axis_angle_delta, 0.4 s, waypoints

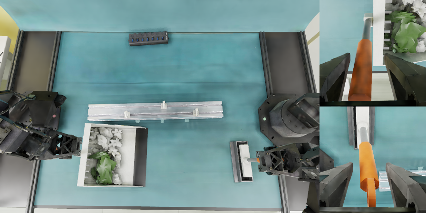R -148 -295 232, 1 9 -100, -5 100 9, 38. L -123 266 197, 0 2 -100, -2 -100 -2, 39. Camera -167 -14 786, 27 1 -96, 1 -100 -1

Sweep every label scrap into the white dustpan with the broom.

right position: 0.0 0.0 7.9; rotation: -0.78 -0.62 -0.09 0.3; gripper: 6.6
left position: -0.1 -0.2 7.9; rotation: -0.24 0.26 -0.93 0.4; gripper: 6.6
